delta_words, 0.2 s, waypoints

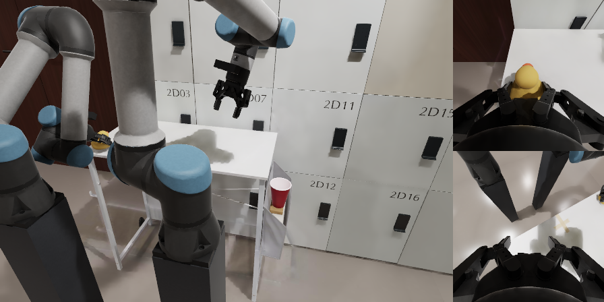R -5 350 911, -32 92 -25, -72 -6 69, 85. L -546 549 1077, 19 70 69, 97 -1 -26, 64. Camera 576, 0 48 87, 100 1 0

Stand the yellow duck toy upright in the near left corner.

R open 1 L left 5 down 4 ccw 1 close 40
